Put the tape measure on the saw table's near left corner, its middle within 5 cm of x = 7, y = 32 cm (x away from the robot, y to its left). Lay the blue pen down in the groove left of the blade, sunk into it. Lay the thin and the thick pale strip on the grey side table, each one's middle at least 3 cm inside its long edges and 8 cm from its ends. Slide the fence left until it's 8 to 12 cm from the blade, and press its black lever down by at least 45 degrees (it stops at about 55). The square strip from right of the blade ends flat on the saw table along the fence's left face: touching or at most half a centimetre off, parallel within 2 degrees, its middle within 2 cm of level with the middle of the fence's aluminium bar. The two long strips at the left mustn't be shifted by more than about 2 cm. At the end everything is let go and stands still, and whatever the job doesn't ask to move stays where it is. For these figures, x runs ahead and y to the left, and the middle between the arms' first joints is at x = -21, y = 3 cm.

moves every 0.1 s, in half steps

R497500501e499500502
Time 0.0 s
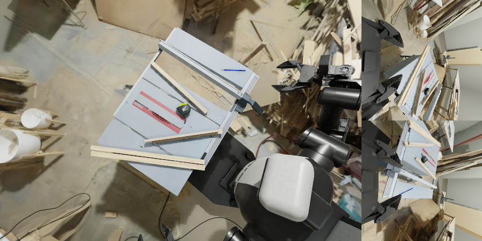C581 R612704340425561526531498595092e678714268 L470703172463558572590502544093e551715118

R487502502499498502500e495502504
R473502503500496504500e491506509
R459502505500494509500e484508512
R445504504499492511500e480510516
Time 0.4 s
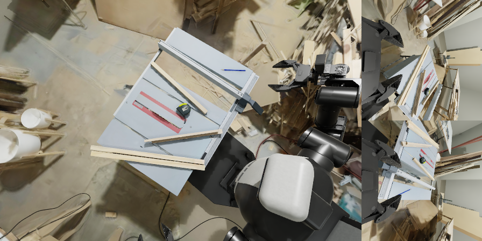C581 R606704341422558524529499596092e676715270 L470703172463558572590502544093e551715118

R432504503499488511500e477512521
R418502503499486513500e471514527
R406498501498486515500e466514529
R394496494498484517500e462514532
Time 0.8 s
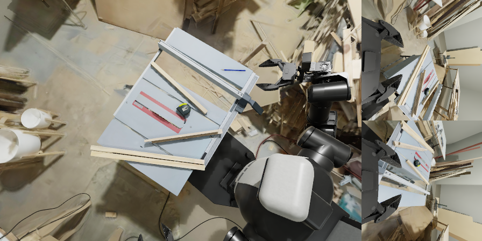C581 R589705342415550516520502598092e670717275 L470703172463558572590502544093e551715118

R384492486498482517500e458514534
R376488480497482519500e455512537
R371482470497480519500e451510539
R365478460497480519500e447508542
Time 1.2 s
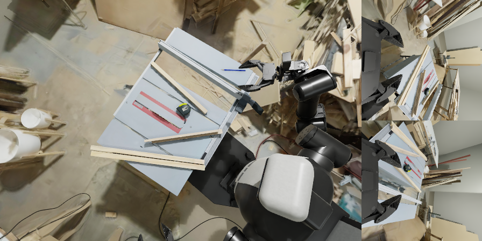C581 R568703338409540506509506599092e662720282 L470703172463558572590502544093e551715118

R362474449498480517500e446504543
R363472438496478516500e443500546
R364470427495478513500e440496547
R370470417494478511500e439492549
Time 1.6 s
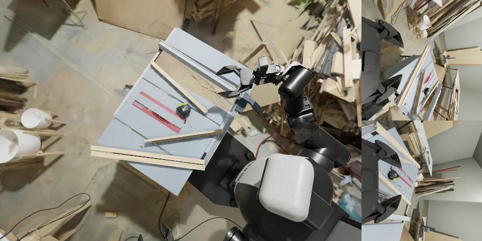C581 R537697325405529491494510599092e650720291 L470703172463558572590502544093e551715118

R379470406493478508500e440488547
R387474399493480505500e439484544
R396480395495480502500e440482542
R408488390495482497500e441478541
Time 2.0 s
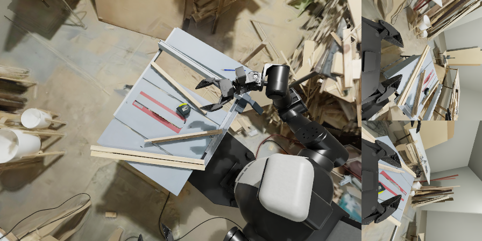C581 R515693305406526478481515597092e638717300 L470703172463558572590502544093e551715118

R420496388497484494500e444474540
R433504390498484492500e446470539
R446516395500486488500e448468535
R458528402501488482500e451466535
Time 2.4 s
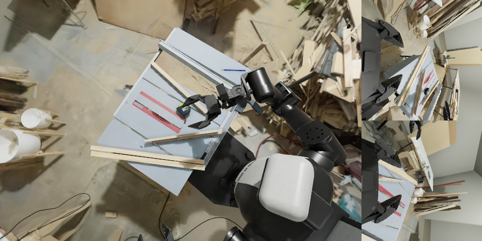C581 R502695284411532469473519595092e628711307 L470703172463558572590502544093e551715118

R471538408503490479500e452462533
R482544421505492478500e458460531
R492554432508494477500e461460529
R500560445512496475500e463460525
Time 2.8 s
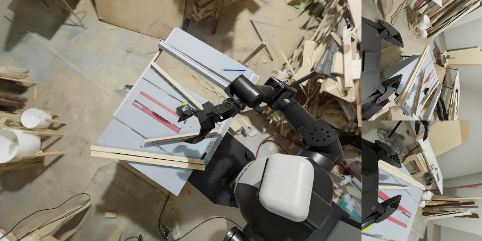C581 R499704269418547467473519594092e619704313 L470703172463558572590502544093e551715118

R509564459513498473500e466460525
R515566472514500474500e470460522
R522566485514502474500e475462520
R526564494515502472500e477464517
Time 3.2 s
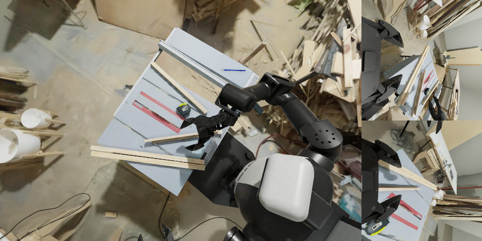C581 R503717264429564473477515596092e614696317 L470703172463558572590502544093e551715118

R528560507516504475500e480464516
R529556514517504477500e483466514
R531550519516504479500e486470513
R528542520515504481500e487472511
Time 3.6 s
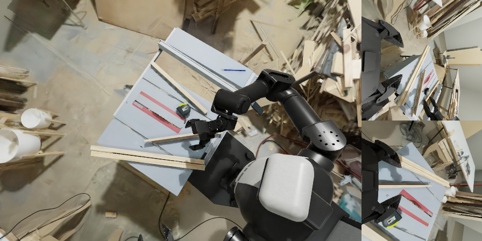C581 R509728266439578483482508598092e610690319 L470703172463558572590502544093e551715118

R527536522514506483500e488476509
R522530522513504484500e492480507
R519524520511504488500e493484505
R513516514508502493500e497488505
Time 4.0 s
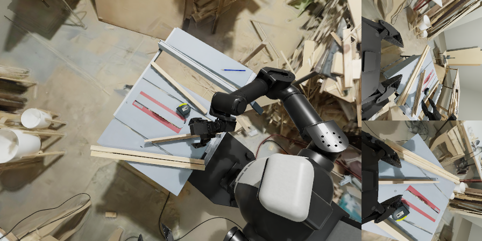C581 R513733270446584491485501599092e609687320 L470703172463558572590502544093e551715118

R508510507e499492502
R504502505e501496503
hold
hold
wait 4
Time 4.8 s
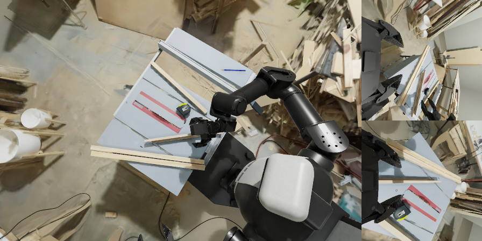C581 R514734271447584492485500599092e609686321 L470703172463558572590502544093e551715118

R493526501501500498460
R486550501501500498460
R486564497499498497460
R489562494498498499470
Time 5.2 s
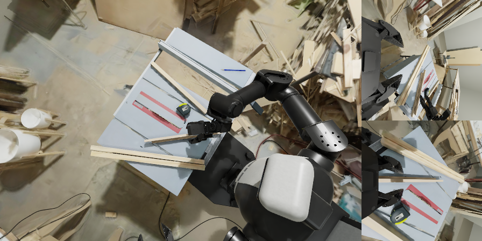C581 R511743272447585493485499599052e608690319 L470703172463558572590502544093e551715118

R496552495498500499485
R501542494498500499493
R500522496498500499460
R500510496498500499460
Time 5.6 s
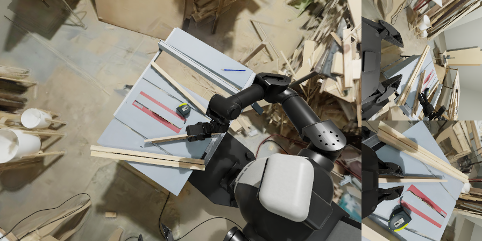C581 R510749272447585493486500599022e609693318 L470703172463558572590502544093e551715118

R499502497500498500468
R500502496500498500488
R500502496500500500489
R499502497500500500489
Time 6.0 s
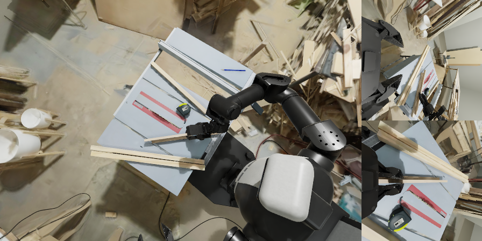C581 R510749272447585493486500599012e609692318 L470703172463558572590502544093e551715118

R500480496
R500456496
R494440499
R493438501
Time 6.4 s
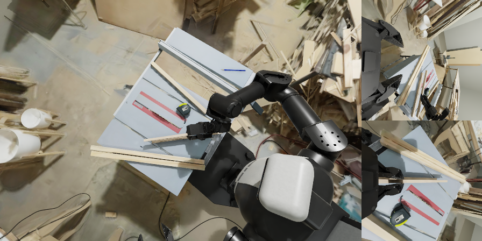C581 R511741271448585492486500599012e608690319 L470703172463558572590502544093e551715118

R496462500
R496484500
hold
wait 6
R509486530
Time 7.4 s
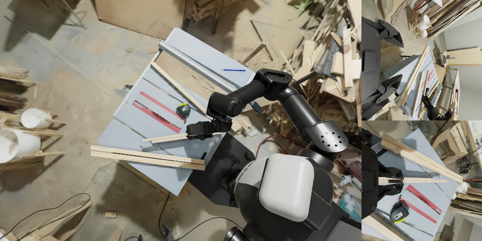C581 R511738272448585492485500599012e608687320 L470703172463558572590502544093e551715118

R516474559500504500490
R523470607502512501490
R532478625500514500490
R535488643502518501490
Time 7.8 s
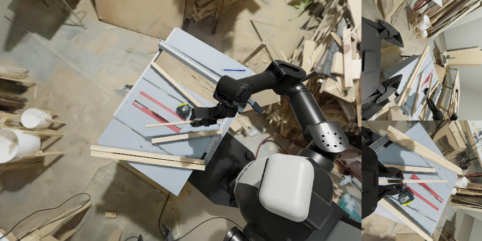C581 R516733291447585495491500600012e618682324 L470703172463558572590502544093e551715118

R535496643500520500490
R541502641501520498490
R541502641501520498490
R542502640500520500490e560464511
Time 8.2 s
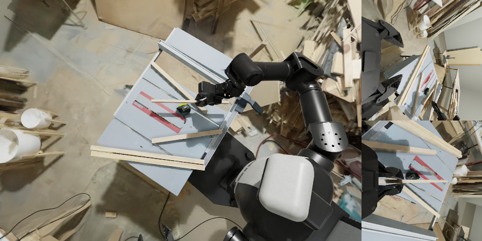C581 R523733319447585502503500600012e631678327 L470703172463558572590502544093e551715118

R541502641500520500490e555464508
R542502644503520499490
R539502640501520498490
R540500639500520500490
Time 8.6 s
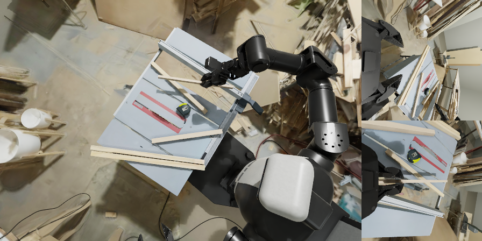C581 R531733346448585508516500599012e638672328 L470703172463558572590502544093e551715118

R542500640500520500490
R543502641500520500490
R542500640500520500490
R542500640501520498490
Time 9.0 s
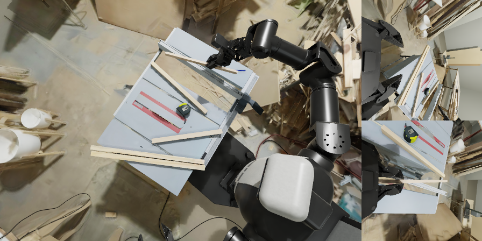C581 R539733374449585515529500596012e639669329 L470703172463558572590502544093e551715118

R540500639501518498490
R535512631500518500490
R537524628502518501490
R530556590500512500490
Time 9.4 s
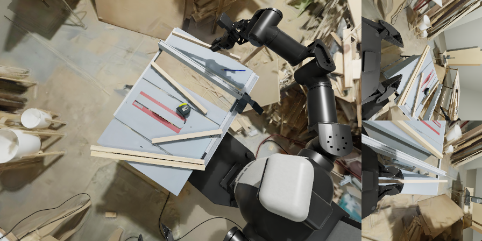C581 R545736399450584521539500592012e632668329 L470703172463558572590502544093e551715118

R521580557499508497490
R512592523
R511588506
R509564500
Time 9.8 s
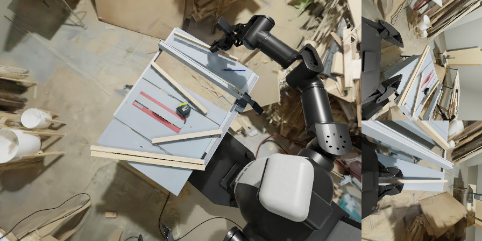C581 R546749405451584522542500591012e626672328 L470703172463558572590502544093e551715118

R507546499
R504522500500500500522
R505512498500500500522
R504506500500500500519
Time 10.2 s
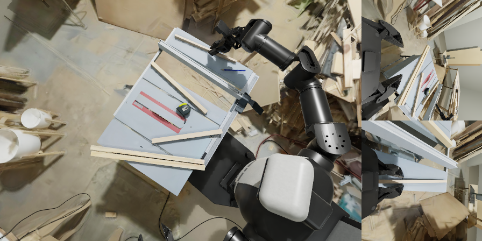C581 R547755404452585522542500591026e626674328 L470703172463558572590502544093e551715118

R505504503500500500507
R506504501
R504504500
R506504501
R506504501
R506504501
R506504501
R506504501
R506504501
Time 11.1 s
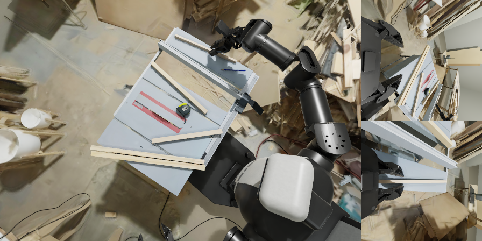C581 R547755404452585522542500591032e626675328 L470703172463558572590502544093e551715118

R505502503
hold
hold
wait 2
R499468497
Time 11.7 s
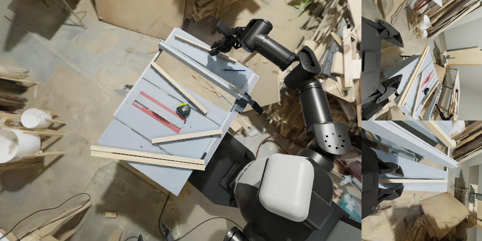C581 R548754404452585522542500591032e627674328 L470703172463558572590502544093e551715118

R499436493
R491396479
R487380461502496501500
R474412419503488504500
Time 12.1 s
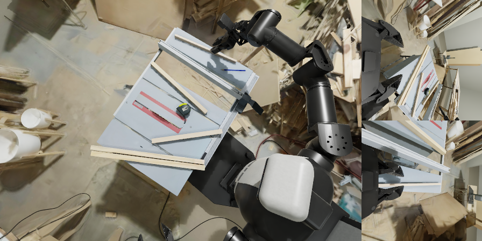C581 R546737398452585521540500591032e633668329 L470703172463558572590502544093e551715118

R469456387503484504500
R475498363498482499505
R477508364498482499505
R477508364500482500507
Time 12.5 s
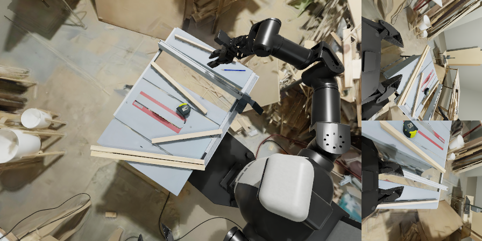C581 R541734375449585517531500595036e641669328 L470703172463558572590502544093e551715118

R480510363501482498500
R478510362500482500505
R477510364498482499500
R476508366498482499500
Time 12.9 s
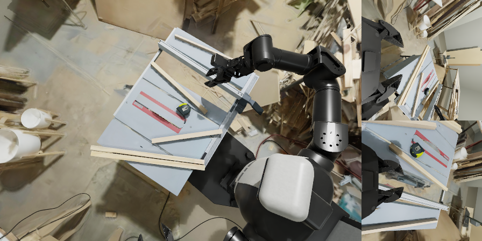C581 R536736345448585510519500598041e644672327 L470703172463558572590502544093e551715118

R473506362500482500500
R474508360500482500505
R474508360500480500505
R475510358498480499506
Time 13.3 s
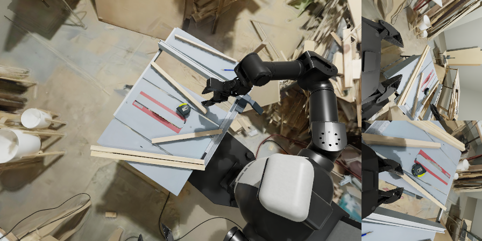C581 R532737322447585505508499600045e641675327 L470703172463558572590502544093e551715118

R474510357497482501500
R474510357497482501500
R478510358498480499500
R478510362500480500505
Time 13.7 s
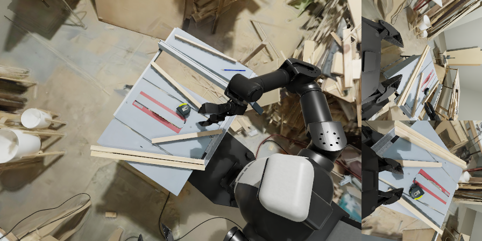C581 R526739291447585498495500600048e629682325 L470703172463558572590502544093e551715118

R475506367500482500505
R482504392498486499505
R486502417498488499500
R493502459
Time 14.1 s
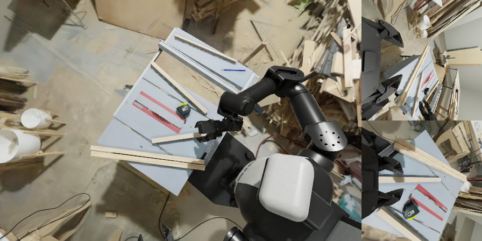C581 R523740272448585493486500599053e619687323 L470703172463558572590502544093e551715118

R497500485
hold
hold
R491522500
R483546498
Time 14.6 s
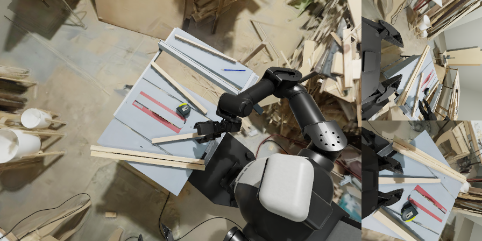C581 R521742272447585493486499599053e617688322 L470703172463558572590502544093e551715118

R486560492
R489558491
R494548494
R499540493
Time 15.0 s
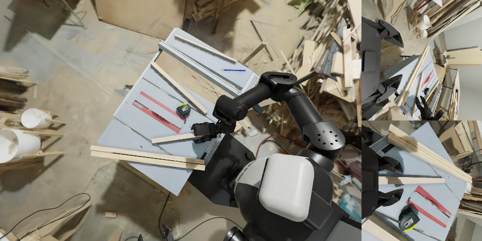C581 R518752272448585493486500599053e617693319 L470703172463558572590502544093e551715118

R501522494500500500460
R501508494500500500460
R500500496500500500460
R500500496500500500473
